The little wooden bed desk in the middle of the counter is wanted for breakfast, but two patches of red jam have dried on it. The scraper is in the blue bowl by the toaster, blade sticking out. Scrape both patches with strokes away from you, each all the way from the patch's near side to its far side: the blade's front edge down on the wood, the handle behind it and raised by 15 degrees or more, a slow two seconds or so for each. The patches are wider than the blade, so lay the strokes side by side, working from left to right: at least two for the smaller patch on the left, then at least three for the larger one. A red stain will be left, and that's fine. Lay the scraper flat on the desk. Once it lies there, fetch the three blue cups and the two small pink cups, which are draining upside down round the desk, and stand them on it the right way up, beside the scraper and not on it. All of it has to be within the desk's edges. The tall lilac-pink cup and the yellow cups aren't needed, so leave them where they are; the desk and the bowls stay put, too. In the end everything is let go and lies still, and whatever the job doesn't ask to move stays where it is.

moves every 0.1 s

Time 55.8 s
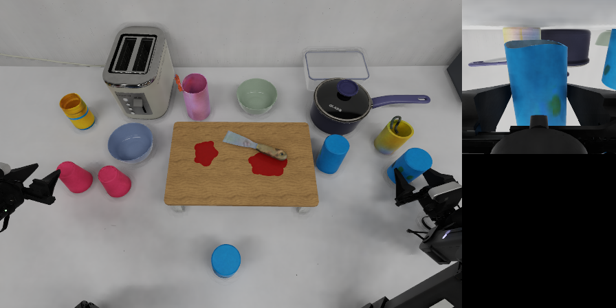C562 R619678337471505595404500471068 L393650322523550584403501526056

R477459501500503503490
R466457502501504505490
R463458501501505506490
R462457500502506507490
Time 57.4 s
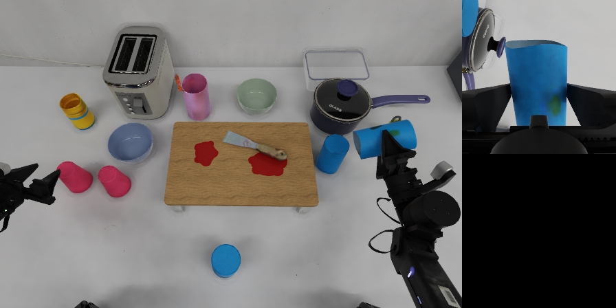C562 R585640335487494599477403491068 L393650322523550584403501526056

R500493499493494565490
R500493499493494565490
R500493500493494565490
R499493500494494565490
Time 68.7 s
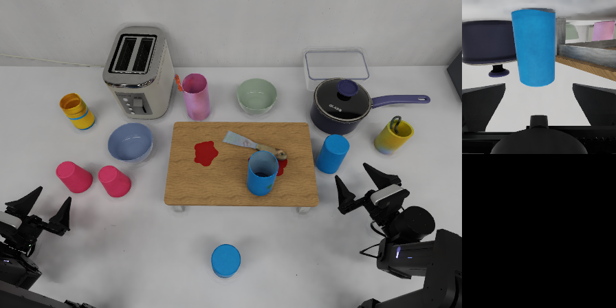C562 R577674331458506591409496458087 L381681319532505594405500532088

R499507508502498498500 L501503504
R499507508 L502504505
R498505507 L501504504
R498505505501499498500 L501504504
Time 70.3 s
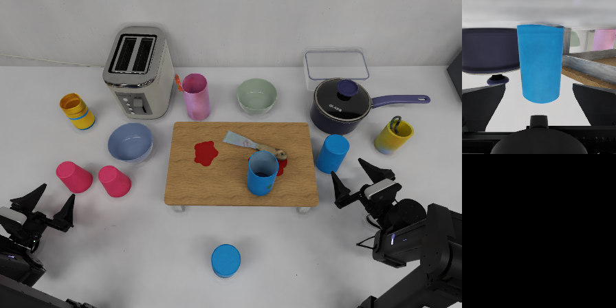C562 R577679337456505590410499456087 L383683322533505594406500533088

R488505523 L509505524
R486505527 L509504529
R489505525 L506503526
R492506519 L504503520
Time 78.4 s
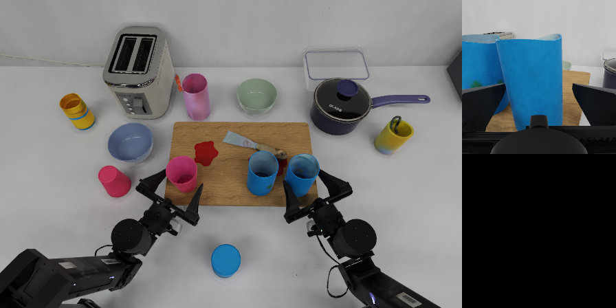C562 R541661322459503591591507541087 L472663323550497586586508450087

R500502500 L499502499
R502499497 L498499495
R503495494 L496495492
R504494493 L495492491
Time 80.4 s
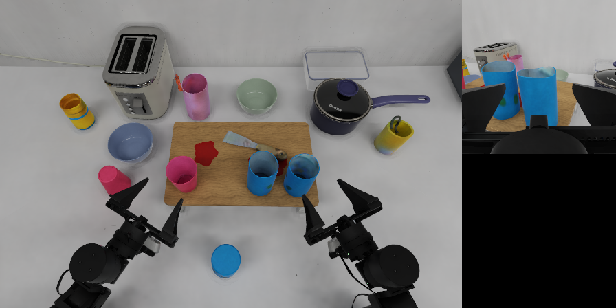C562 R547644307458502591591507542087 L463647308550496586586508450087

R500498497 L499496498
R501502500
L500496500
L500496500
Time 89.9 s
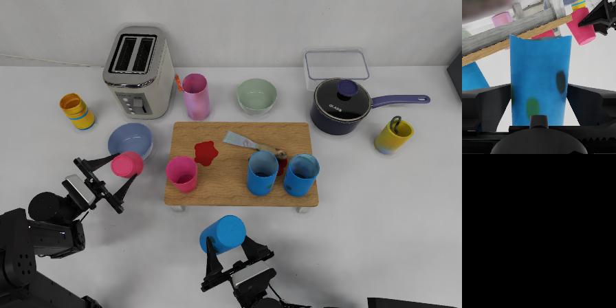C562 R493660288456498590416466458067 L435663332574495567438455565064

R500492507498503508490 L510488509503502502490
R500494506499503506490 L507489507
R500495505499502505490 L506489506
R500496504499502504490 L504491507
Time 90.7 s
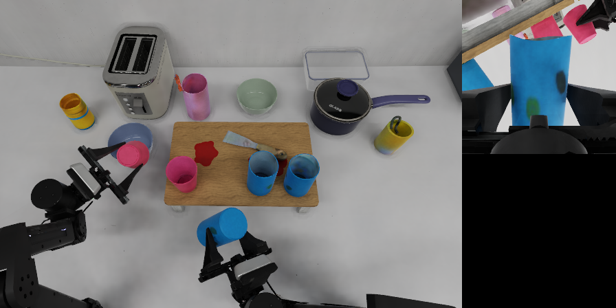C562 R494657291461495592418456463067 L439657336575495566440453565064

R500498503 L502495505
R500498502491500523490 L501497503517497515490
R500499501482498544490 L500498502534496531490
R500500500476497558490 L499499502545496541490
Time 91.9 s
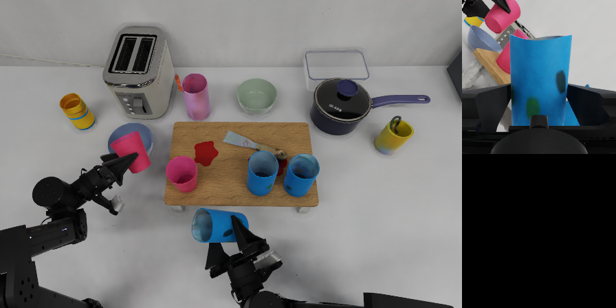C562 R494657291462495592571434525067 L440655336575495566548434442064

R500501500493499518490 L499500501514498513490
R499500500498500505490 L499500501504499503490
hold
hold
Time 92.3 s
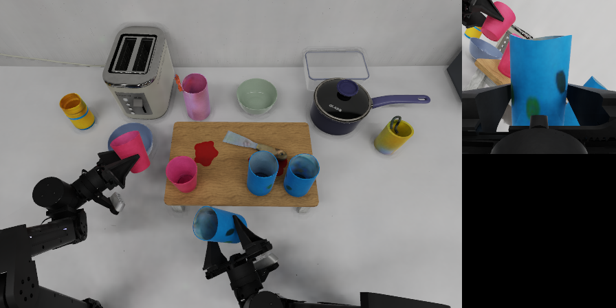C562 R494657291462494592577442528067 L440655336575495566552443437064

hold
hold
R500494507499503507490 L509494508506504503490
R500489514497506514490 L520487516512510507490
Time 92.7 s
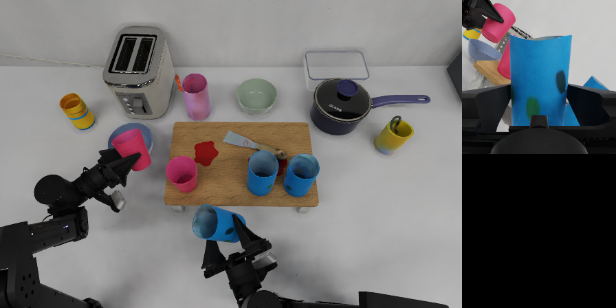C562 R493656293465494593580446527067 L442654338576494564552447433064

R501486517497507519490 L526481519516513509490
R501486518497507520490 L527482518516514508490
R501489519497508520490 L527486517516514508490
R501490520497508521490 L528486516516514508490
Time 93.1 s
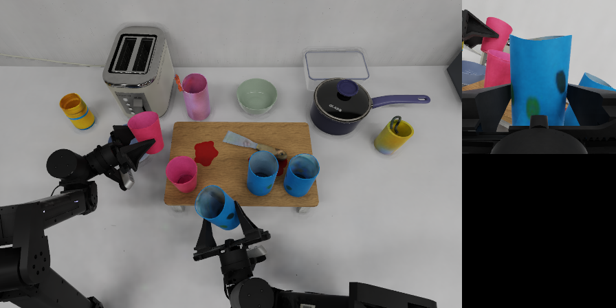C562 R493651300476490597593468519067 L452648346587491548543467416064

R501495525498508520490 L529490516517513508490
R501497530498508520490 L530495517517513507490
R501503534499506516490 L532507513515512506490
R500507536500504512490 L533514508514510505490
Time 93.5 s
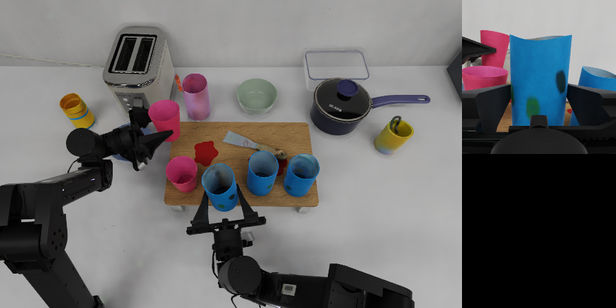C562 R494651312489488599599489509067 L464648352594490532531488406064

R499507527500502508490 L525513504511507503490
R498505524500501506490 L521515500508505502490
R498505526500501505490 L520519497508504502490
R498514520 L516523497505503501490
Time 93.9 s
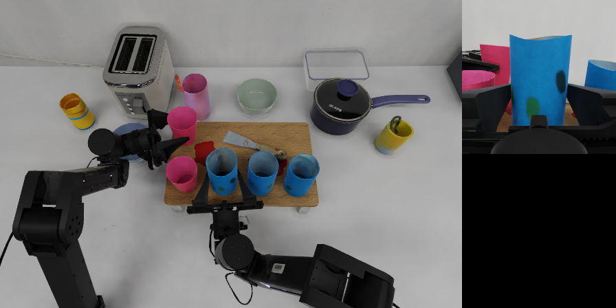C562 R494654322494488599600495505067 L472655352596490525524497403064

R498520508 L508523499503501501490
R497518500 L501518501
R498512500 L500515501
R499505500501499502516 L500509501501499500516
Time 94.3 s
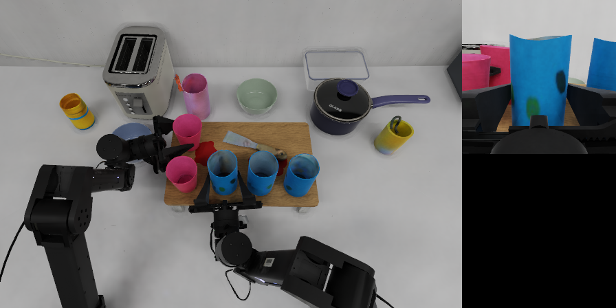C562 R494660324494488599600496505068 L473661352597490524524498403065

R499502500501499501516 L500504501501499500516
R498502500501499500512 L500501501501499500512
hold
hold
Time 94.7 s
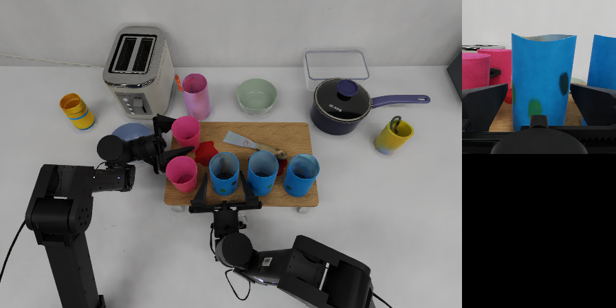C562 R494661324494487599600497505081 L473661352596490525525499403078

hold
hold
R499496496 L498494499
R500493491 L495487498
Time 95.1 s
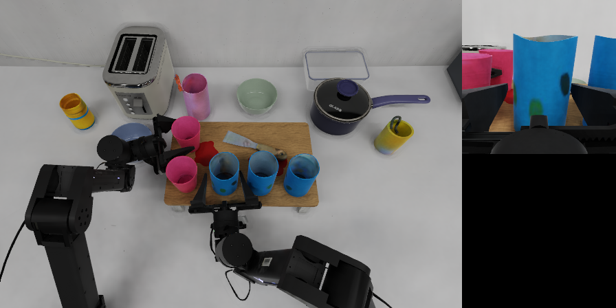C562 R494660323493487599600497506081 L473661352596490525525499403078

R500490488 L493482498
R501490488 L492481498
R501491489 L493483498
R501491489 L494483498
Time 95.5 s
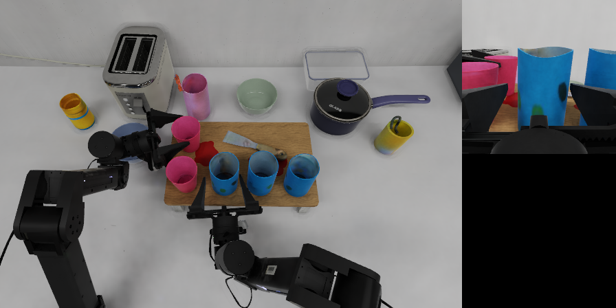C562 R494656319493486599600497507081 L471654351596490525526500403078

R501490488 L493483498
R501490488 L493481498
R501490486 L490475498
R501490486 L490472498499501501500
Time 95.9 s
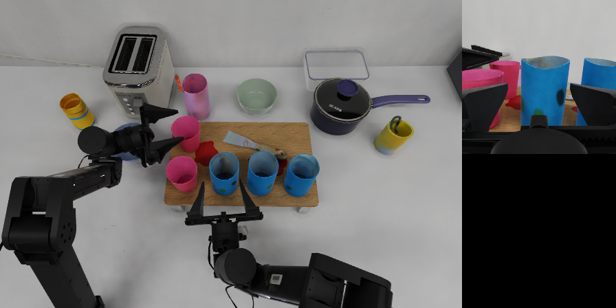C562 R494652314493486599600497507081 L468646351596490525526500403078

R501493490 L492479499
R501492490 L494488500497501503500
R501490489 L495493500496501504500
R500489488 L495492500497500504500
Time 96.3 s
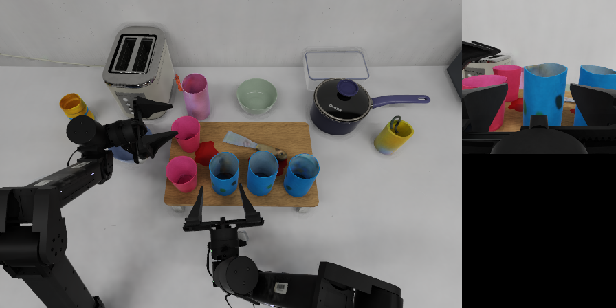C562 R493649310493486599600497507081 L466642351596493526526498403078

R501491491 L497495499498501504500
R502492494 L498498498499501503500
R502492495 L498498497499501503500
R501493496 L498498497
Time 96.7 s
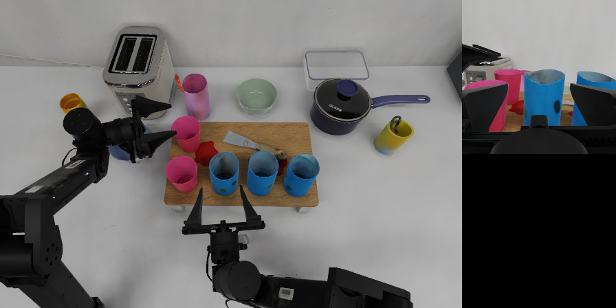C562 R494646308493486599600497506081 L465641351597497526526496403078

R500494496 L498497498
R501493496 L498497498500501502500
R501494496 L499496498
R501496497 L499496498
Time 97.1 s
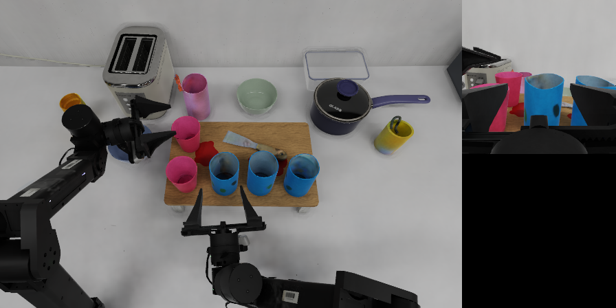C562 R494644307493486599600497506081 L465641350597499526526495403078

L499497498
L499497499
L499497499
hold
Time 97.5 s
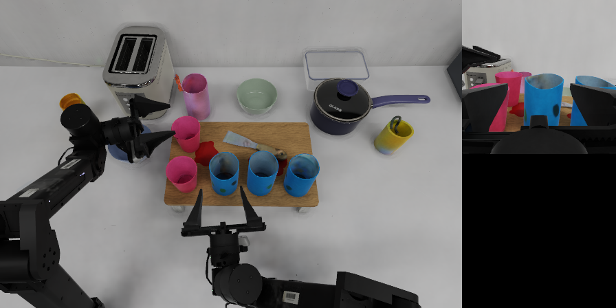C562 R494644307493486599600497506081 L465641350597499525525496403078

hold
hold
hold
hold
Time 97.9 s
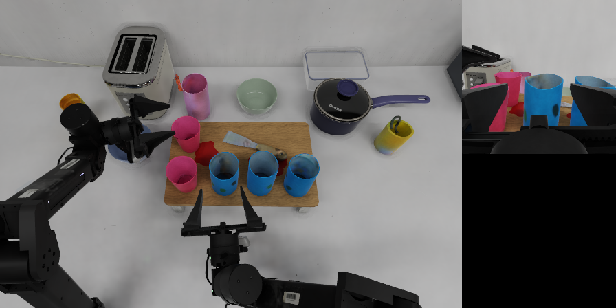C562 R494643306493487599600497506081 L465641350597500525525496403078

hold
hold
hold
hold
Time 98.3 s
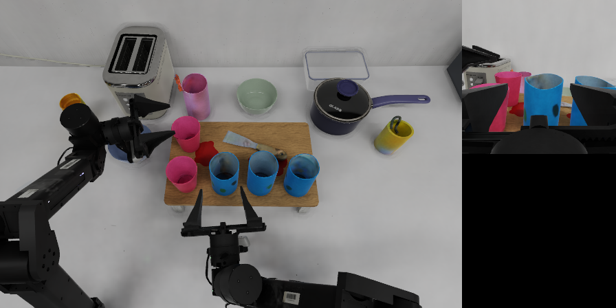C562 R494643306494487599600497506081 L465641350597500525525496403078

hold
hold
hold
hold
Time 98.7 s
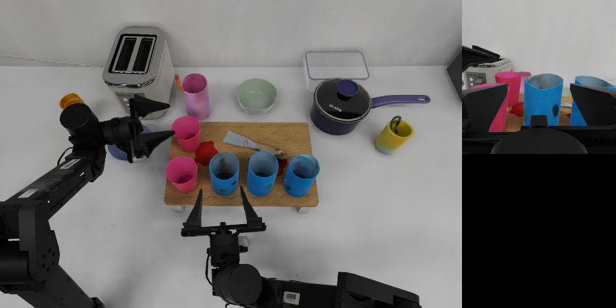C562 R494643306494487599600497506081 L465640350597500525525496403078

hold
hold
hold
hold
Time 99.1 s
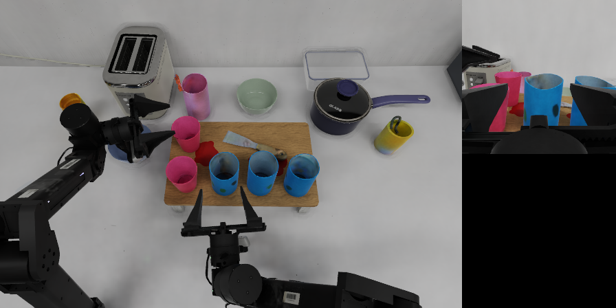C562 R494643306494487599600497506081 L465640350597500525525496403078

done
